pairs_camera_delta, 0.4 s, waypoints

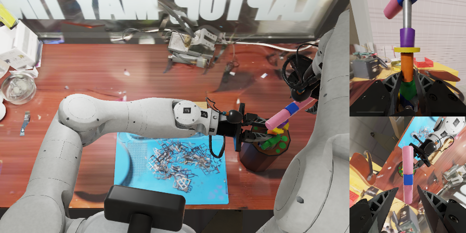R 304 -34 781, 0 37 93, -57 -76 30, 51. L 285 42 934, 99 14 -6, -15 90 -41, 26. Camera 1121, 0 -42 -91

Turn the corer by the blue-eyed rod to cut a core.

R: position x=-16 y=+6 z=+0 rotation rx=-2.9 ry=-1.1 rz=-0.4 grip=+1 | L: position x=+0 y=+0 z=+0 rotation rx=+0.0 ry=+0.1 rz=+0.0 grip=-26
